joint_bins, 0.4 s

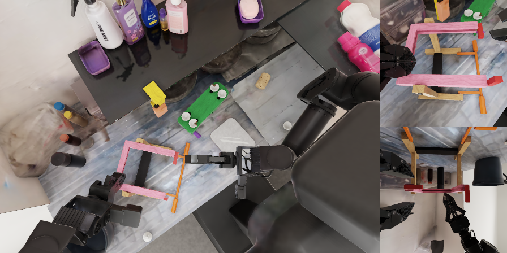R joints -39 -29 122 -109 44 53 -34, 239 130 172, 59 81 -3, 2 2 100, 51. L joints 95 80 69 -118 -27 -22 -35, 318 350 191, 30 -30 -91, -63 66 -42, 0. Camera 188 155 950, 18 -12 -98, -56 -83 0

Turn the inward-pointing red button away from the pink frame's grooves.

130 143 117 155 118 112 116 130 128 128 128 128 128 128 128 0
